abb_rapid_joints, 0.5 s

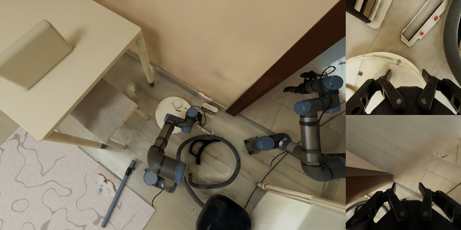R joints -94 -61 -95 -98 88 15, 306 -645 473, 28 -6 -96, -34 -94 -4, 70. L joints -126 -108 -107 -55 91 62, 368 52 78, 0 2 -100, -99 16 0, 88. Camera 74 272 1504, 27 -7 -96, -27 -96 -1
T_ROB_R: MoveAbsJ [-94.2,-60.6,-95.2,-97.8,88.0,15.1], vmax, fine, tool0;
T_ROB_R: g_MoveTo 69.7;
T_ROB_L: MoveAbsJ [-126.2,-108.3,-107.0,-55.1,90.8,62.0], vmax, fine, tool0;
T_ROB_L: g_MoveTo 87.6;

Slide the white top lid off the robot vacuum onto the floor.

T_ROB_R: MoveAbsJ [-90.7,-60.5,-91.5,-105.4,87.0,23.7], vmax, fine, tool0;
T_ROB_R: g_MoveTo 63.1;
T_ROB_L: MoveAbsJ [-125.7,-105.0,-111.6,-54.2,90.7,75.4], vmax, fine, tool0;
